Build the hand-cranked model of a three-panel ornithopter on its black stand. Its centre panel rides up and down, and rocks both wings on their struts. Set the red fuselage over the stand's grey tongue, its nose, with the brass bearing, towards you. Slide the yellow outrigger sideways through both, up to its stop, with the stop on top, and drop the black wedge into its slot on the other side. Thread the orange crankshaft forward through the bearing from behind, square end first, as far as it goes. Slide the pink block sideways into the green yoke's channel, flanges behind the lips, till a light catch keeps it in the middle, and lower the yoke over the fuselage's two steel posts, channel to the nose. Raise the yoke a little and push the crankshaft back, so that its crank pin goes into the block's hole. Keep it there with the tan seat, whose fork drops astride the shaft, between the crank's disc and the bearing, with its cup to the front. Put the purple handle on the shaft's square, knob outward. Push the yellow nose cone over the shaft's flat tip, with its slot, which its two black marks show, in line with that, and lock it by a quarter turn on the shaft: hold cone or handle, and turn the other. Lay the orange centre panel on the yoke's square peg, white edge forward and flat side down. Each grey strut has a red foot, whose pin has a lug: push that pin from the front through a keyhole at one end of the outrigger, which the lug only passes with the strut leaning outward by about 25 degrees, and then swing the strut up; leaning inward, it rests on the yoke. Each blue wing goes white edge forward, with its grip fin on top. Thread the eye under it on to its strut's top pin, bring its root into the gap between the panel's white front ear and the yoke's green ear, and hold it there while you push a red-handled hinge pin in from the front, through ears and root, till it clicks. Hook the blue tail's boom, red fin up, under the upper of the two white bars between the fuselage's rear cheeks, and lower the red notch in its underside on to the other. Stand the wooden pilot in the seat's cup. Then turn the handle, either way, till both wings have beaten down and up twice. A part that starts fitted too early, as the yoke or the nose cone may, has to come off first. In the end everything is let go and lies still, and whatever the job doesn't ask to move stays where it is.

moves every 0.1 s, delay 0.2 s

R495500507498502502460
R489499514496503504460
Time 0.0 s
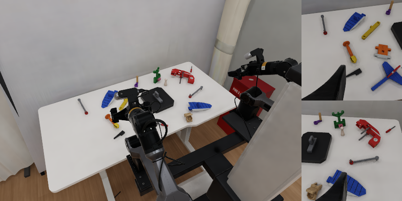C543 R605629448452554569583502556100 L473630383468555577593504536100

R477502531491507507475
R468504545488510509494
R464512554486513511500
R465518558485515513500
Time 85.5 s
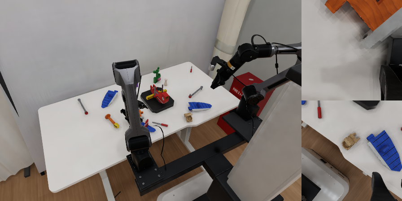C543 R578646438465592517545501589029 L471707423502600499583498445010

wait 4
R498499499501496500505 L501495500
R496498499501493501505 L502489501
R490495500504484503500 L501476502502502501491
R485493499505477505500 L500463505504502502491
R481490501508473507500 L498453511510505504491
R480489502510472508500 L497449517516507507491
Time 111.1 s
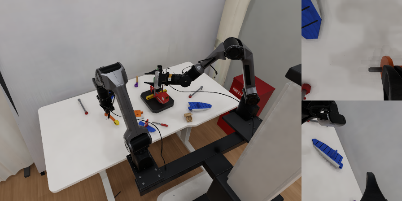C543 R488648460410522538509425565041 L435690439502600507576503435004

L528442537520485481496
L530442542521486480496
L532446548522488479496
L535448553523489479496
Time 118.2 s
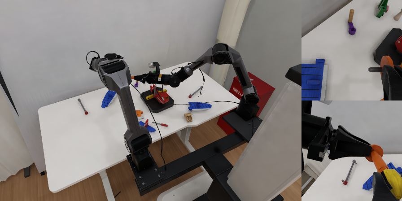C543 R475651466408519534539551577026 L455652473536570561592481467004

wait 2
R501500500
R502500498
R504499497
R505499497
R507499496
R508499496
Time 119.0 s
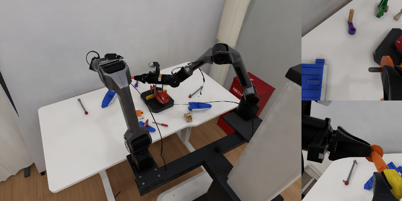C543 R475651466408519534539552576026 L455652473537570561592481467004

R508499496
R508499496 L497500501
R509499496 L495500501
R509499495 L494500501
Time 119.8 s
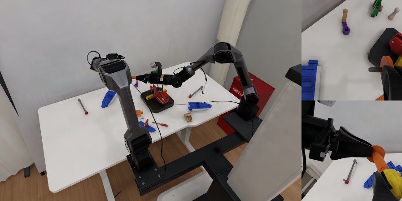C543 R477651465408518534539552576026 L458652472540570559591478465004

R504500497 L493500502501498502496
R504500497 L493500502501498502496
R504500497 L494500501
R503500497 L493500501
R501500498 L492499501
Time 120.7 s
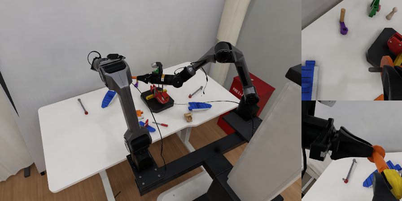C543 R479651465408519535539552576026 L459652472541570559591478464004

L493499501
R498500502499499499490 L493499501
R496500504499499498490 L493500501
R494501504498498497490 L493500501
R492501504498498496490 L493500501
R491501505498497496490 L495500501
R491501504498497496490 L497499501
R492500504498498497490 L499499500
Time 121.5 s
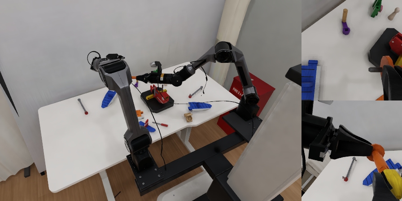C543 R477651465408522533540552576026 L458652472539570560591479465005

R493500504498498498490
R494500503 L503500500
R495500503 L504500500
R496500503 L504500500
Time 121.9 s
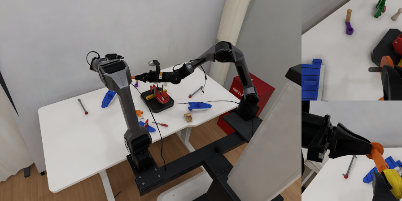C543 R476651466408525530539552576026 L456652472537570561592480467005

R496500503 L504500500
R496500502 L504500500
R497501502 L505501499
R498501501 L505501499
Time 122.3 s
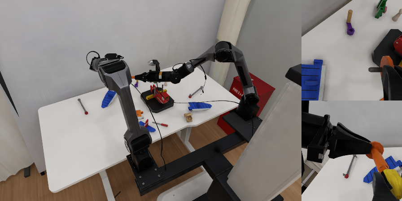C543 R475651466408526530539552576026 L456652473537570561592481467005

L506501499
L506501499
L506501499
L506501499
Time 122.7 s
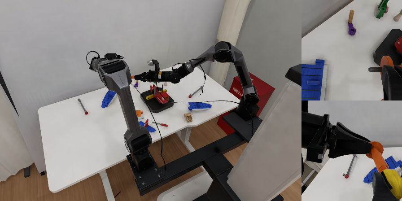C543 R475651466408526530539552576026 L455652473536570562593481467004

L506501499
L505501499
L504501499
L503501499
L503501499
L503501499
L503501499
L503501499
L503501499
L502501499
L502501499
L502501499
L502500499
L502500500
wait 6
R499499499501500500490
R499499497502500499490
R500499498498501501490
R501499499494501503490
R501499497495501502490
R501498496498500501490
R501498496506499498490
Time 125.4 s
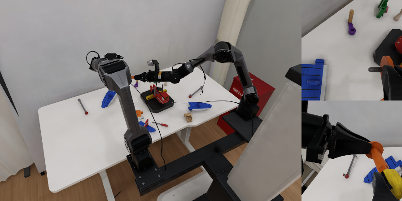C543 R475651466408526530539555574026 L455652473536570561592481467004

R502498495511498496490
R502498495511498496490
R502498495508498497490
R502498497500500500490
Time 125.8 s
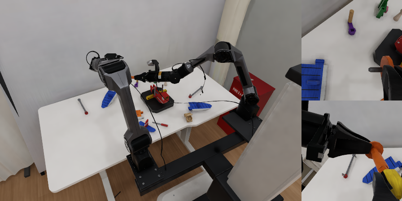C543 R475651466408526530539548579026 L455652473536570561592481467004

R503498498494501502490
R503498498490501504490
R502498498488502505490
R502497497493501503490
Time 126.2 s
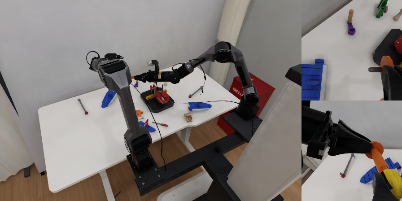C543 R475651466408526530540550577026 L456652473537570561592481467004

R501497496499499501490
R501497496506498498490
R501497496511498496490
R501497496512498496490
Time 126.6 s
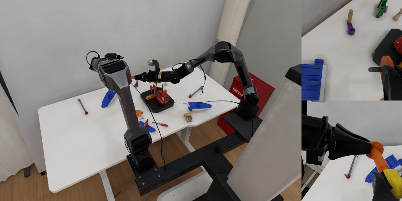C543 R475651466408526530539555574026 L456652473537570561592481467004

R501497496509498497490
R502497498500500500490
R502498499494501502490
R502499499490501504490
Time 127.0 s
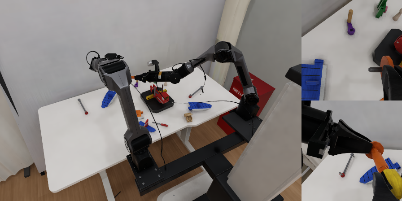C543 R475651466408526531540545580026 L456652473537570561592481467004

R502499499488502505490
R503498497493501503490
R504497495499500501490
R505497495506498498490
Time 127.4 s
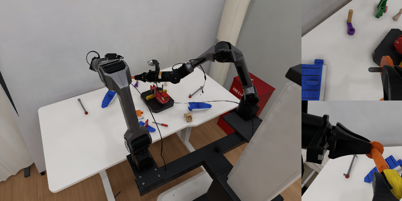C543 R475651466408526530539555573026 L456652473537570561592481466004

R506497494510498497490
R507497495507499498490 L498500500
R508497496501500500490 L496500500
R507497497 L495500500
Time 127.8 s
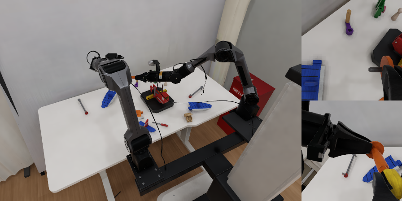C543 R476651466408526530539549578026 L457652473538570561592480465004

R505498497 L494500500
R504498497 L494500500
R503497497 L494500500
R503498497 L495500500
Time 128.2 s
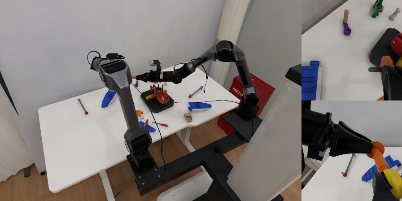C543 R477651465408526530540550577026 L458652473539570560591480465004

R503498497 L496500500
R502498498 L496500500
R502498498 L495500500
R501498498 L495500501
L495500501
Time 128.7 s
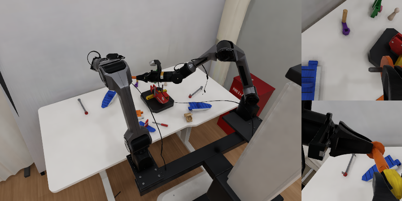C543 R478651465408526530540550577026 L458652472540570560591479464005

L494500501
L494500501
L494500501
R498499501500500499490 L494500501
R496500502500501498490 L495500501
R493500501499500497490 L495500501
R491500500499500496490 L495500501
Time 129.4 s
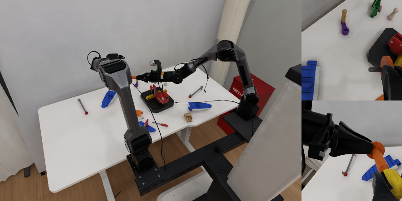C543 R478651465408526530540551576026 L459652472540570560591479464005

R491500500500500497490 L497500500
R492500501500500497490 L498500500
R493500501
R494499501
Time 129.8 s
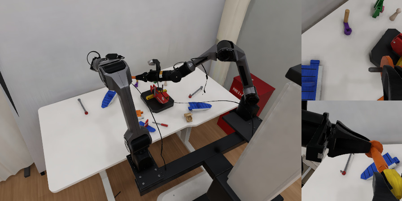C543 R477651466410530531543551575026 L457652472538570561592480466005

R495499502498500501490
R496498503496501503490 L502499500
R496498501497501502490 L502499500
R495497498500499501490 L502500500
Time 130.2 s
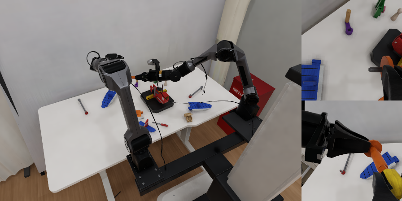C543 R476651466410531531543552573026 L457652472538570561592480466005

R495497499506498499490 L502500500
R495497500509497497490 L502499500
R495497500510497497490 L502499500
R495496500508498498490 L502500500
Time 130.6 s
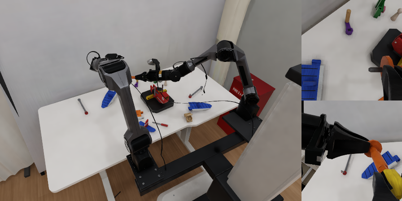C543 R476651466410531531543551574026 L457652472538570561592480466005

R496496502502500500490 L502500500
R496496503497501502490 L502500500
R496496503494501503490
R496496502492502504490
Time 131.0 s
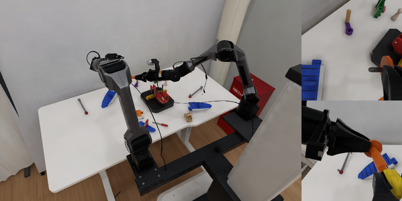C543 R476651466410531531543547577026 L457652473538570561592480466005

R495495500495500503490
R495495498500499501490
R495494499506498499490
R495494499510497497490
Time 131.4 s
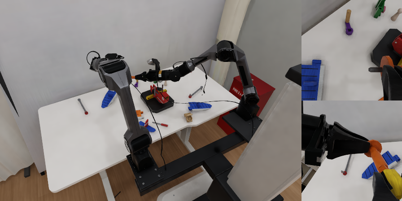C543 R476651466410531531544554572026 L457652473538570561592480466005

R495494500510497497490
R495494500507497498490
R496494502501499500490
R496493503497501502490
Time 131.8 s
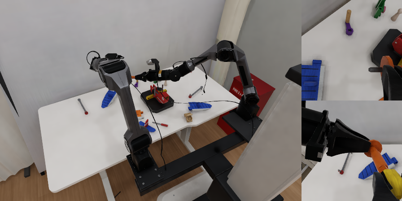C543 R476651466411532531544547577026 L457652473538570561592480466005

R497494501495501504490
R498494500494501505490
R498494499500499504490
R499495497508497502490
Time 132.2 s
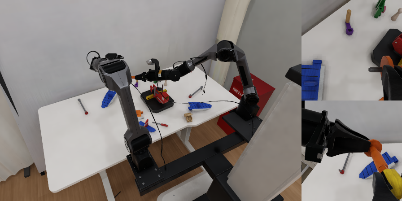C543 R476651466411532531544552574026 L457652473538570561592480466005

R500495498507497502490
R501495500504498503490
R500496500502499503490
R499496500
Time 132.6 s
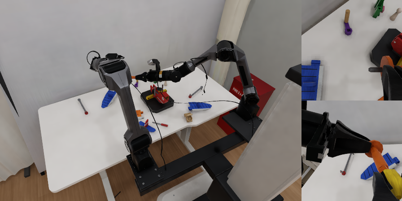C543 R477651465409529531542550575026 L457652472539570560591480465005

R499495500 L498500500
R498496500 L498500500
R498496500 L498500500
R498496500 L498500500
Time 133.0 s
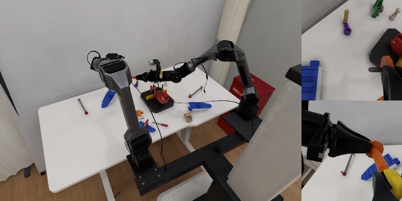C543 R477651465409528531542551575026 L458652472539570560591480465005

R498496500 L498500500
R499496500 L498500500
R499497500
R499497500 L498500500
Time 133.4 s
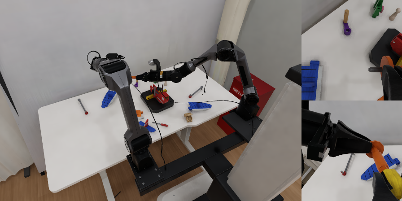C543 R477651465409528531541550576026 L458652472539570560591480465005

R499497500
R499497500
R499498500
R499498500
R499498500
hold
R499498500
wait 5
R499501501500500501490
R498502502501499503490
R497504502501499504490
R497506501501499504490
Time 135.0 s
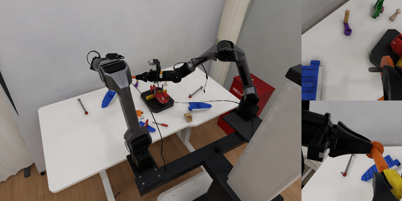C543 R477650466409527531540550577026 L457651473538570561592479466004

R499507500501499503490 L502501500
R500507500501499502490 L503501500
R501507499 L504500499
R502509499 L511500498499503498496
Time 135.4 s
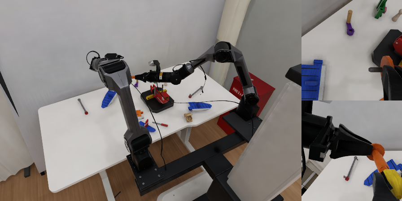C543 R476650466407521530537551578026 L454652473535570562593482469004

R503513499496499498490 L514500498499504497496
R504516499493500498490 L514500499499504497496
R503517498495499497490 L513500499499503497496
R503518497498499496490 L510500499499502498496
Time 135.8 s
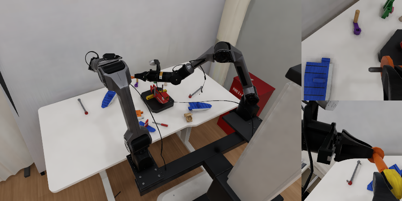C543 R475648466406517530534554577026 L453652473534570563593483469005

R503518496503499494490 L508500499
R503518496506499493490 L508500499
R503519497507499493490 L507500499
R503519499505499493490 L507500499
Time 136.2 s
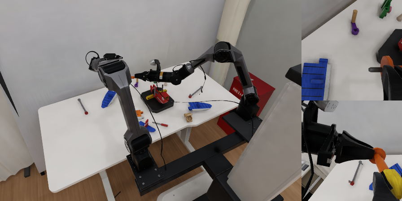C543 R475648466406517530534552578026 L454652473534570562593483468005

R504519500499500495490 L506500499
R504520502495501496490 L505500499
R504520501492501497490 L505500499
R503520500490501498490 L505500499
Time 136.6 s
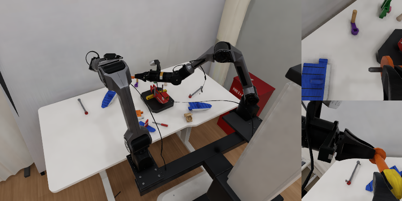C543 R476648466406516530534549580026 L454652473534570562593483468005

R503520498493500497490 L504500499
R502520497497499496490 L504499499
R502520497503499494490 L504499500
R502520497506499492490 L503499500
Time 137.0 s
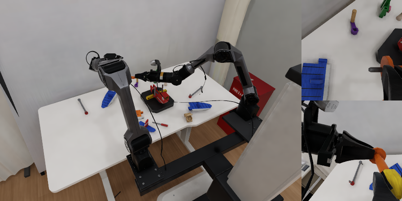C543 R476648466406516530533555576026 L454652473535570562593483468005

R502521497506499492490 L503499500
R502522499505499492490 L503499500
R504521500497500494490 L503499500
R506520501491501496490 L503500500
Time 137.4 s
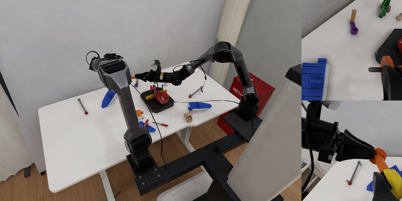C543 R476648466406516530534549581026 L454652473535570562593482468005

R506519499494501494490 L503499500
R506518496499500492490 L502499500
R506518495500500492490
R507517497498500493490
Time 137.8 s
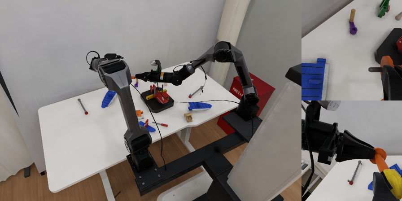C543 R477648466406516530534551579026 L455652473535571561593482467005

R506518498497500493490
R504518498497500493490 L497500500
R503518499497501494490 L496500500
R503518499497501494490 L496500501
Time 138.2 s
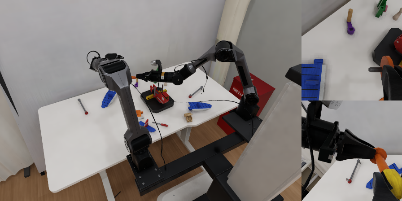C543 R477648465406518530535551579026 L456652473537570561592481467005

R503518499497500494490 L496500500
R503517499498500494490 L496499500
R503515499498500495490 L496500501
R502511499499500497490 L496499501
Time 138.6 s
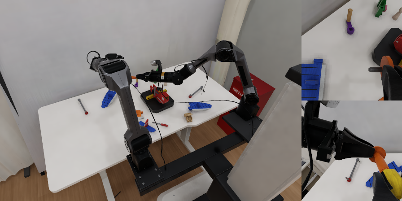C543 R478649465407520530536551578026 L456652472537571561592481466005

R501507500 L494499501
R501505500 L493500501
R501504500 L493500501
R501504500 L493500501
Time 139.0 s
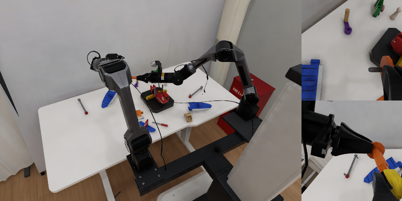C543 R478651465407522530537551578026 L457652472538570560592480466004

R500504499 L493499502
R500503499 L494499502
R501503500 L494499501
R501503500 L494499501
R501502500 L495499501
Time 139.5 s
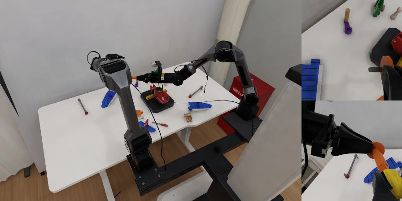C543 R478651465407522530537551578026 L457652472538570560592480466004

L495499501
L496499501
L497499501
L498499501
R499497500
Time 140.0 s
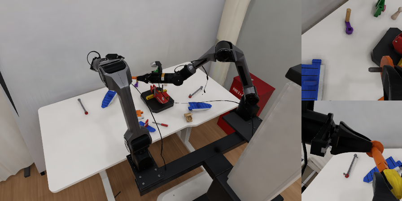C543 R479653465407523530538551577026 L456652472537570561592481466004

R497488501501500503490
R497485501501500504490
R497486501501500504490
R504486498501500504490
